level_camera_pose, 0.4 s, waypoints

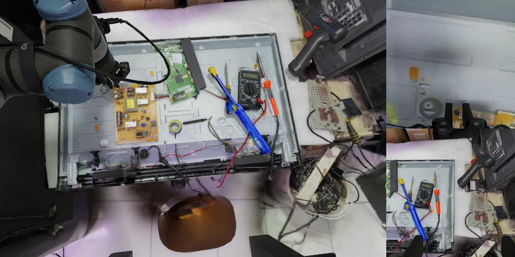R 378 239 99, -5 87 49, 99 0 10, 87. L -204 627 284, 0 100 0, 97 0 22, 15. Camera 708, 5 97 23, 100 -5 0
R594560275495587549599500510087 L449657321500600500597500522015

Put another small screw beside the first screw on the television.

L449657321500600500597500522000
